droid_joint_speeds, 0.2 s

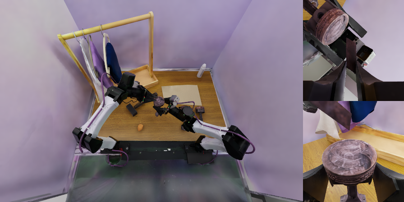R joints 46 68 25 52 -9 1, 248 -7 247, 56 81 15, 82 -57 -1, 71. L joints -30 79 85 -49 38 -88, 231 20 342, 19 -82 -53, 56 -36 75, 16. Camera -143 40 976, 49 0 -87, -1 -100 0

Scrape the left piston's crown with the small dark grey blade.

[0.03, 0.00, 0.00, 0.00, 0.03, 0.00, 0.65, -0.05, -0.12, -0.15, 0.04, -0.03, -0.05, 1.00]
